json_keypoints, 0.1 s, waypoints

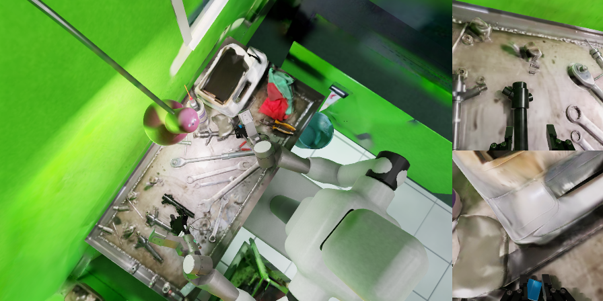R 441 -181 20, 59 -26 -76, -50 -86 -9, 17. L 447 279 98, 68 -24 -69, -1 -94 33, 39. Camera 358 28 1212, 6 -7 -100, -82 -57 -1
{"right": {"points": [370.4, -149.3, 112.1, 450.5, -164.6, 22.2, 432.0, -196.7, 18.8]}, "left": {"points": [364.6, 308.4, 180.1, 446.5, 251.4, 107.2, 446.9, 307.1, 87.9]}}

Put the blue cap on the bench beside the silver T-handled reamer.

{"right": {"points": [369.4, -148.6, 154.3, 444.8, -170.9, 63.1, 434.8, -188.2, 61.4]}, "left": {"points": [364.7, 307.7, 180.8, 446.9, 250.6, 108.0, 447.0, 307.7, 88.4]}}
